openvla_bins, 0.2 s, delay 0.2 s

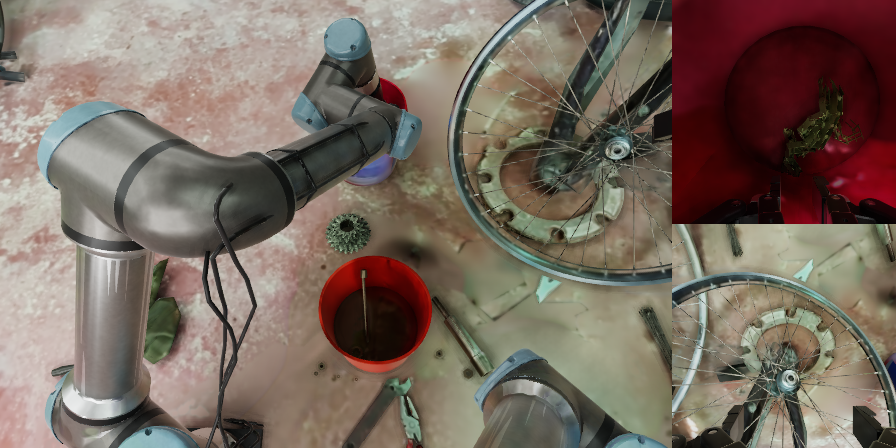R 434 -107 540, 10 1 99, -99 0 10, 88. L 87 -239 1043, 23 23 95, -90 -31 29, 29. Camera 882, -8 -49 -87

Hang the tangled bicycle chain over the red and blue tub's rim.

128 128 128 128 128 128 255 128 128 129 128 127 124 86
